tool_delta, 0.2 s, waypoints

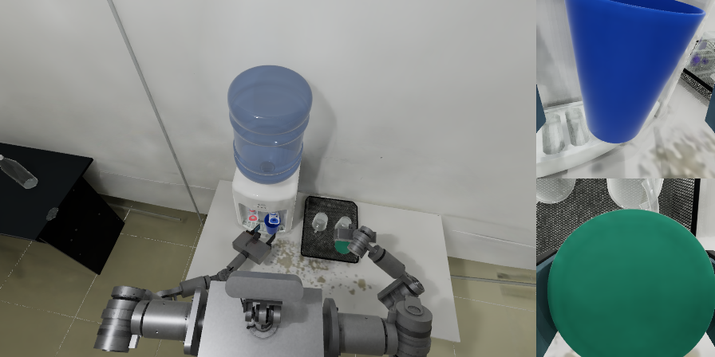R 359 1235 506, 3 95 31, 99 1 -12, 60. L -8 1288 557, 58 24 78, 81 -16 -56, 82. Camera 1386, 0 83 56, 100 0 0

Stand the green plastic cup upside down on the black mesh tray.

R495500511500500500493 L499500509501505512501
